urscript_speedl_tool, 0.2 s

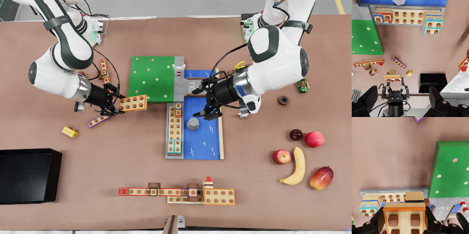R -247 843 353, 58 82 3, 0 -4 100, 63. L 55 697 293, -71 70 -2, 2 0 -100, 84. Camera 1047, -2 94 33, 100 2 0

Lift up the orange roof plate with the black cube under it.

speedl(in_tool([-0.085, -0.026, 0.032, 0.00, -0.11, -0.03]), a=5) # right
rq_move(188) # right
speedl(in_tool([0.000, 0.000, 0.000, 0.00, 0.00, 0.00]), a=5) # left
rq_move(18) # left
